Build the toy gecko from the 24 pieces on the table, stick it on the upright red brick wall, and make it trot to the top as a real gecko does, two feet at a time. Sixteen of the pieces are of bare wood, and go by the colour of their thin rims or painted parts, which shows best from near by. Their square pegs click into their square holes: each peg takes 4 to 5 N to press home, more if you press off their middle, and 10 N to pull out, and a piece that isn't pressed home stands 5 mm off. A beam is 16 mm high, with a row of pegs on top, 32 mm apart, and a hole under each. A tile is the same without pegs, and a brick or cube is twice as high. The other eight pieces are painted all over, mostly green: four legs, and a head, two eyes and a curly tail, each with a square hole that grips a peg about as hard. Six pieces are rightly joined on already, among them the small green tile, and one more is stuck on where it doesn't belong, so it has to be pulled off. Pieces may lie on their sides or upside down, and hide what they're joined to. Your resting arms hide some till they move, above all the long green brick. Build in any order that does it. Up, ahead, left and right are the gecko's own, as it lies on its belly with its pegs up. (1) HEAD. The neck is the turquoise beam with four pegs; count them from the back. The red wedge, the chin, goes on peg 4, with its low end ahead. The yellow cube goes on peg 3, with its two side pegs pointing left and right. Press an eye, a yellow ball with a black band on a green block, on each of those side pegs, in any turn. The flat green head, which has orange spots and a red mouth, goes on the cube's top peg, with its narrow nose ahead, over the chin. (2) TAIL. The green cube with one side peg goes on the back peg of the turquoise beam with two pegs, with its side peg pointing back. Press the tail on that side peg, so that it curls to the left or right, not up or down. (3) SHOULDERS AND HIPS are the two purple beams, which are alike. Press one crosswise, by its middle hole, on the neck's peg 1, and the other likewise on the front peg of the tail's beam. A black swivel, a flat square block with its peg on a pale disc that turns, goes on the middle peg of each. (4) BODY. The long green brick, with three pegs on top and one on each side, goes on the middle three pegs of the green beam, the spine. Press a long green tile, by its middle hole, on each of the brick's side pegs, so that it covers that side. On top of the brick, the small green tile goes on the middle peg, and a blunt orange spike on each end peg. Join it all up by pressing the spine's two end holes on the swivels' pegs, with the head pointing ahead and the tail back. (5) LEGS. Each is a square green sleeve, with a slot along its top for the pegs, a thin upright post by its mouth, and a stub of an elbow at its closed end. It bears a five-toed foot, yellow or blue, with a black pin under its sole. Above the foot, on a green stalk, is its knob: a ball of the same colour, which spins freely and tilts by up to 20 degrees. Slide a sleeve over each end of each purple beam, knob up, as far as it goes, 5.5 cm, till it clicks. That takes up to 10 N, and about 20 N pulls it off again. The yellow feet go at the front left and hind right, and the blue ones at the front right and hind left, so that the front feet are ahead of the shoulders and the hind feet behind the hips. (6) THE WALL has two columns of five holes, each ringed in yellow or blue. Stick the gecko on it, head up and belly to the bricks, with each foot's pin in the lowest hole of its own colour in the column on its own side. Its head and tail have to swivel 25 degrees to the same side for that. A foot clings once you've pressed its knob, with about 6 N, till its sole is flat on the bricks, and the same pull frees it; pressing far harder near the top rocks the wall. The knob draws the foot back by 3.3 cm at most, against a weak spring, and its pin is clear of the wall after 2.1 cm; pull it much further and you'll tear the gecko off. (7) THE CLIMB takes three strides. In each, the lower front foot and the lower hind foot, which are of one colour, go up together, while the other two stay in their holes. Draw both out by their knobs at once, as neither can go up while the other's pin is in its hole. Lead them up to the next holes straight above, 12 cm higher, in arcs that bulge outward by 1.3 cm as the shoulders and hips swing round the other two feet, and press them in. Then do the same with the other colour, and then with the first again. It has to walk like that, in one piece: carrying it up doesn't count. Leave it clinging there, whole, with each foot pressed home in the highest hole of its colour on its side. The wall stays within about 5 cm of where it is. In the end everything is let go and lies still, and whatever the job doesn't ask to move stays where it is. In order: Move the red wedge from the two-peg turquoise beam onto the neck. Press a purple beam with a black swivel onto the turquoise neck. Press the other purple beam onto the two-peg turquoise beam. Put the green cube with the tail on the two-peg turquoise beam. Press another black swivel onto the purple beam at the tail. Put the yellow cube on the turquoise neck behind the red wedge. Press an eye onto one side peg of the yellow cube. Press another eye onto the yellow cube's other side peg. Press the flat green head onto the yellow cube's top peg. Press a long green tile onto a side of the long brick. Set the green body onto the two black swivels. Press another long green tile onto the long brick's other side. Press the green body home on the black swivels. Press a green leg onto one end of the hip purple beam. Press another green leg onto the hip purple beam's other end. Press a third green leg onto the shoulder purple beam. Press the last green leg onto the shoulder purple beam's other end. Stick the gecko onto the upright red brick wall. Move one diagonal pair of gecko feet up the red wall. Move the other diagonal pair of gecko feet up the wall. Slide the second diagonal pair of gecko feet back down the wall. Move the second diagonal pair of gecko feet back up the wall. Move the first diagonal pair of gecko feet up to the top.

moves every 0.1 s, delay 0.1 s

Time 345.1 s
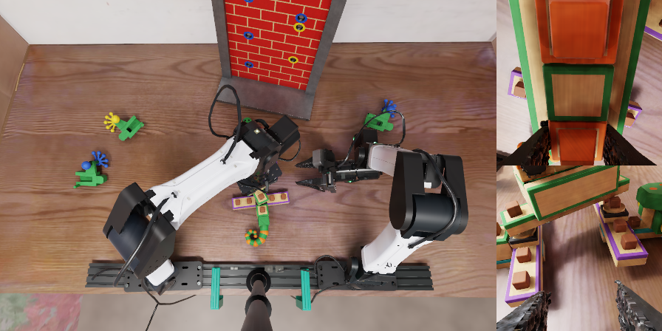C570 R531702317406535504504500600043 L504692308502600501590498544031

L495506495493495499490
L495506494494496500490
L496506494494496500490
L496506494494497500490
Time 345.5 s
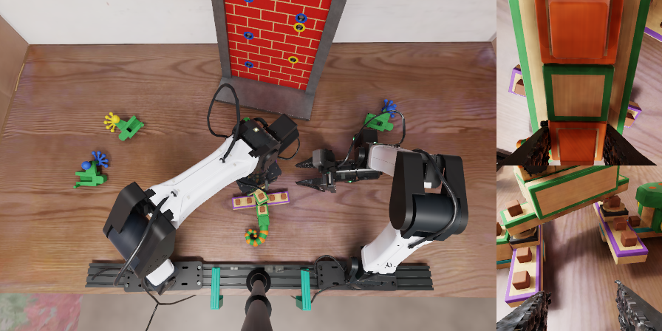C570 R531702317406535504504500600043 L503691308502600500589498545031

L496506494494497500490
L496506494494497500490
L496506494494497500490
L496506494495497500490
L496506494495497500490
L496506494495497500490
L496506494495497500490
L496506494495497500490
L496506494495497500490
L496506494495498500490
L497505496496498500490
L498503497498498500490
L499502499499499500490
L499500501501499500490
L500499502502499500490
L500498504503500500490
L500498503
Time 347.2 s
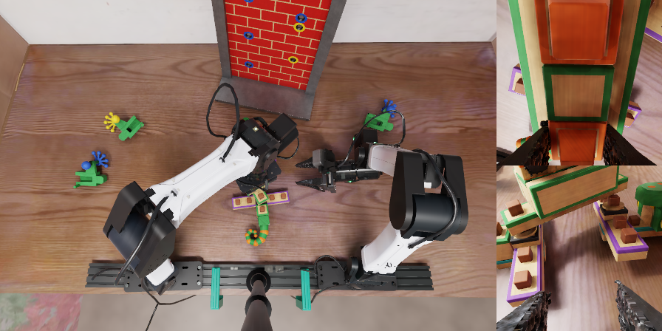C570 R531702317406535504504500600043 L503691308502600500588498547031

L500498502
L500498502
L500498502
L500498502
L500498502
L500498502
L500498502
L499498502
L499498503
L499498502
L500498502
L500498502
L500497502
L500496502
L500495502
L500494502503499499490
L500494502503499499490
L500493502503500499490
L500493502503500499490
L500493502
L499493502
L500493502
L500493502
L499493502
L499493502
L499493502
L500493502
L500493502
L500493502
L500493502
L499493502
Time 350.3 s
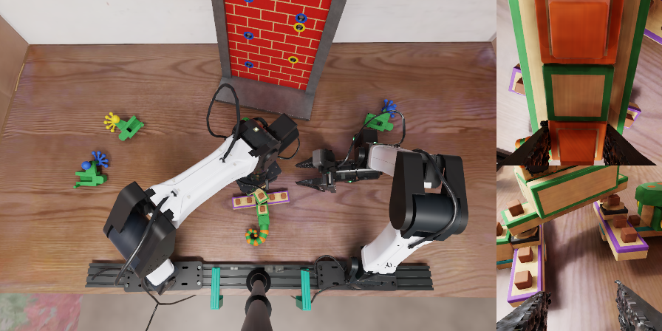C570 R531702317406535504504500600043 L503691308502600500588498547031

L500494502
L500494501
L500494500
L501494500
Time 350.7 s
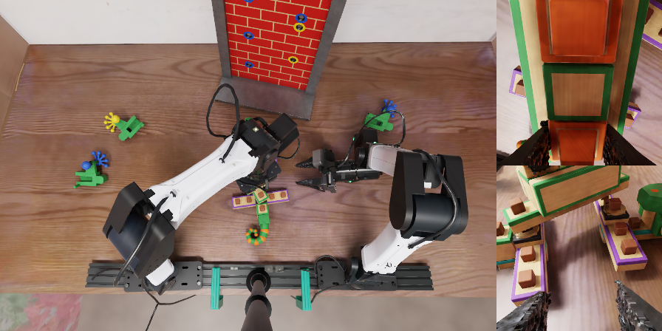C570 R531702317406535504504500600043 L503691309501600501588498547031

L501494500
L501494500
L501494500
L501494500
L501494500
L501495500
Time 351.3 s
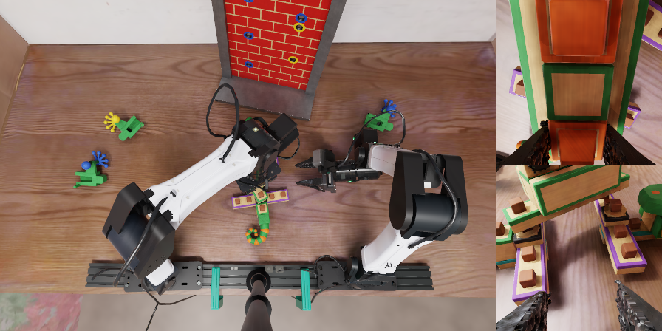C570 R531702317406535504504500600043 L503691309502600502588498547031

L501496500
L501498499
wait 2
L501500500
L501502500
L501503500499500501490
L501505499
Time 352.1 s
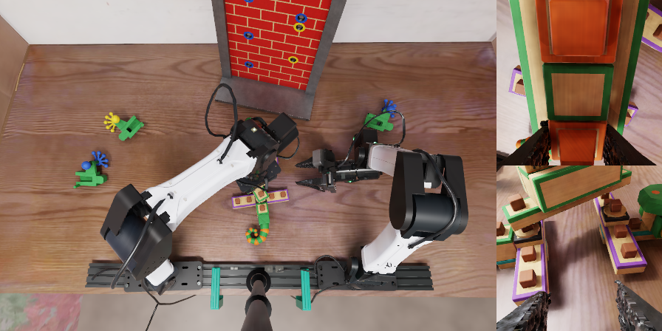C570 R531702317406535504504500600043 L503690309503600503588496547031

L501506499
L501508499498500502490
L499509498497500502490
L498509498496500502490
L496509497494500502490
L496510496493500502490
L496510496493500501490
L496510496492500501490
L497510496492501501490
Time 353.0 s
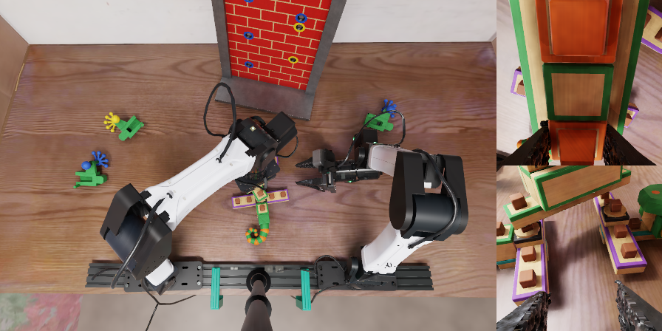C570 R531702317406535504504500600043 L502690309503600502588497548031

L498510496493501501490
L501510496494501501490
L501510496495501501490
L501510496495501501490
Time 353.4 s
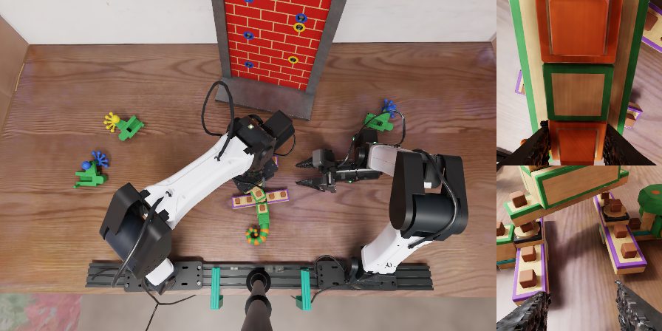C570 R531702317406535504504500600043 L501690309502600500587498549031

L501510496495501501490
L500510496494501501490
L500510496494501501490
L500510496495501501490
L500510496495501501490
L500510496495501502490
L500510495494501502490
L500510496494501501490
L501510496495501501490
L501505498497501500490
L501501499498501500490
L501496500499500499490
L502492502501500498490
L504493502500501498490
L505494502499502498490
L506495503498503499490
L507497503498504499490
L508500503497505500490
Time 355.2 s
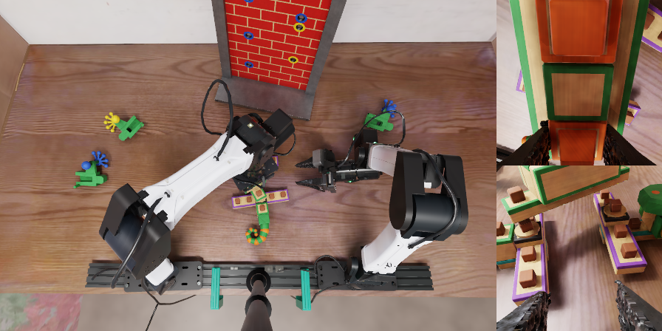C570 R531702317406535504504500600043 L502688309503600501588497548031

L507504501495505501490
L507505501495504501490
L506506500496503500490
L506504500497503499490
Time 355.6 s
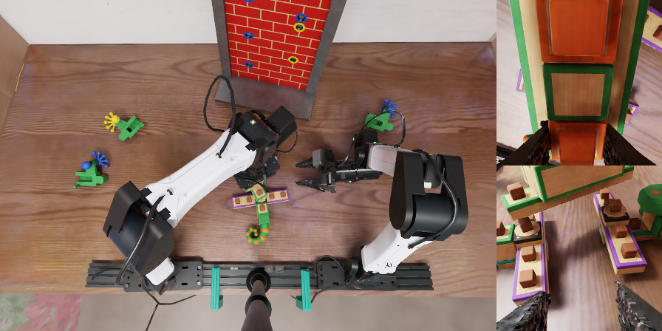C570 R531702317406535504504500600043 L502688310502600500589499546031

L506504500497503499490
L505504499496502500490
L505504499496502500490
L506504500497502499490
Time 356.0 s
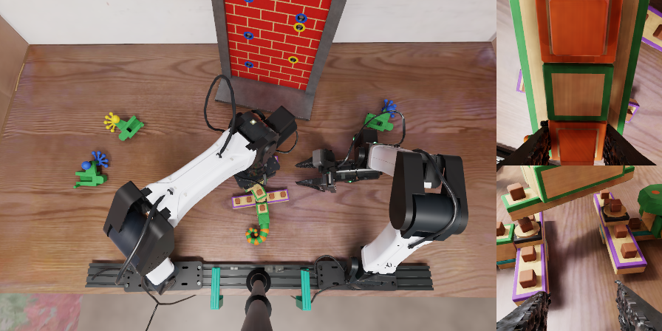C570 R531702317406535504504500600044 L502688310502600499589499545031

L506505500497502499490
L505505500496502499490
L505505499496502500490
L505505499496502500490
L505505500497501500490
L506505500497501499490
L506506500496502499490
L506507499495502499490
L507509499495502499490
L508510500495502499490
L508510500495503499490
L508511501495503499490
L508509501496502499490
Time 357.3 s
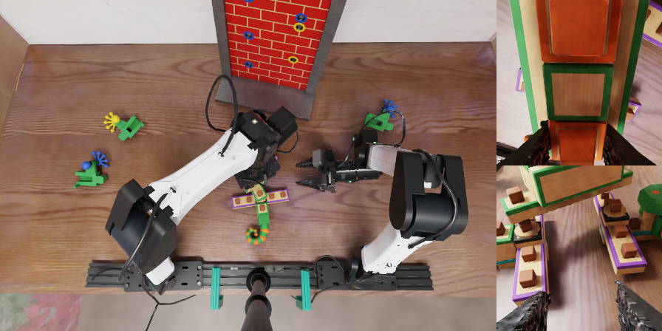C570 R531702317406535504504500600044 L503689309501600497590500544031

L508507501496502499490
L507506501497502499490
L507506501497502499490
L507505501497502499490
L507505501497502499490
L507505501497502499490
L507505501497502499490
L507505501497501499490
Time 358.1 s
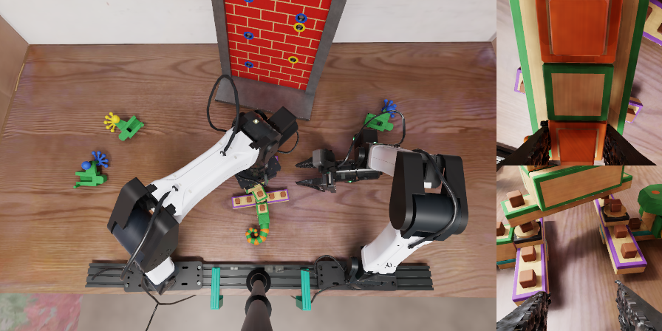C570 R531702317406535504504500600044 L503690310501600497590500544031

L505505500497501499490
L503502500
L503502500
L503502500
L502502500
L502502500
L502502500
L502503500
L502502500
L501503499
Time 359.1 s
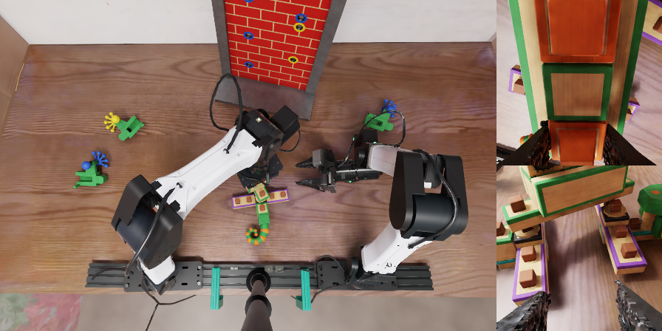C570 R531702317406535504504500600044 L504690310502600496590500543031

L501503499
L501503499
L500502499
L500503499
L499502499499500501490
L498502499
L498502499
L497502499500500502490
L497502499
L497502499
L498502498
L498502498
L498502499
L497502499
L498502499
L498502499
L498502499
L498502499
L498502499
L498502499
L498502500
L497502500
L497502500
L497502499500500502490
L496502499
L496502499500499503490
L495502499
L496502499
L496502500
L496502500
L496502500
L496502500
L496502500
L496502500
L497502500
L497502500
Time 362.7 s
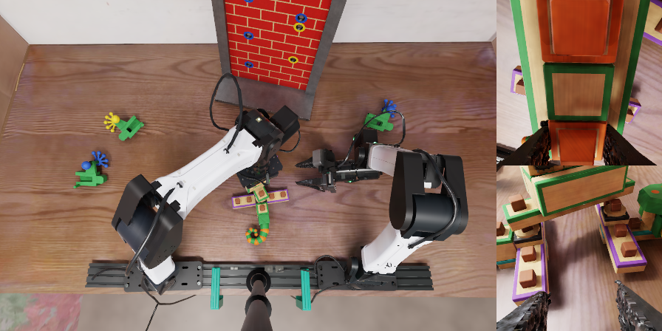C570 R531702317406535504504500600044 L504690310501600496590501543031

L498502500
L498502500
L498502500
L498502500
L498502500
L498502500
L499502500
L499502500
L499502500
L499502500
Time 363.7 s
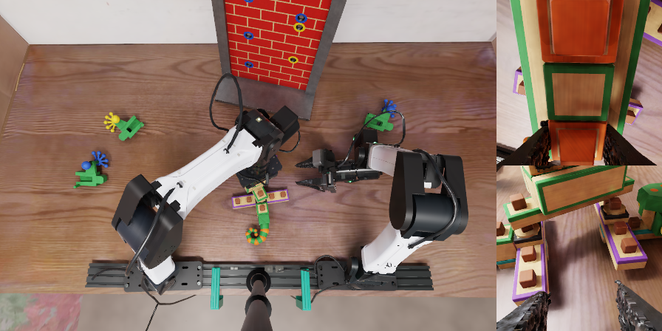C570 R531702317406535504504500600044 L503690310500600496590502543031

L499502500
L499498500500500500490
L499494500501500499490
L500491500502501497490
L501487500503501496490
L501488499503500496490
L501488498503499495490
L501489497503498495490
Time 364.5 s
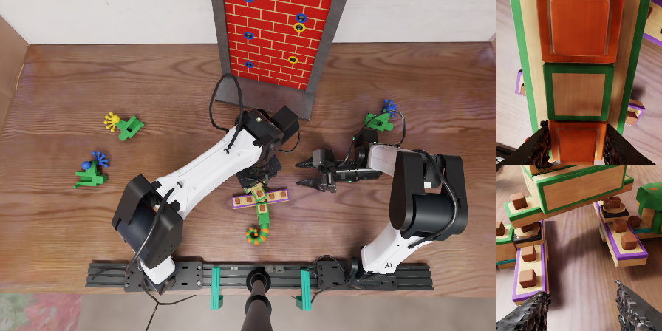C570 R531702317406535504504500600044 L503690310499600496590503543031

L500489495502497495490
L501488496502496495490
L501489496502496494490
L501489496502498494490
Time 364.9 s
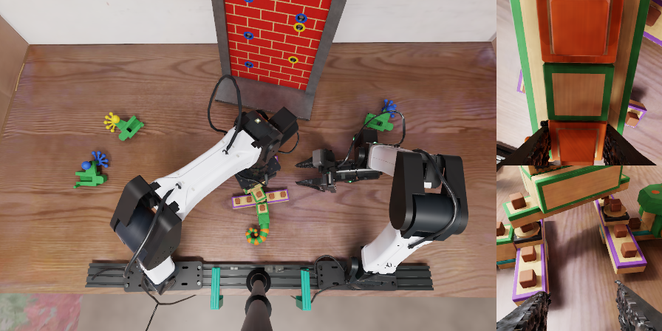C570 R531702317406535504504500600044 L502691309499600496589503546031

L502489496502499495490
L502489497502500495490
L502489497502500495490
L502489497502500495490
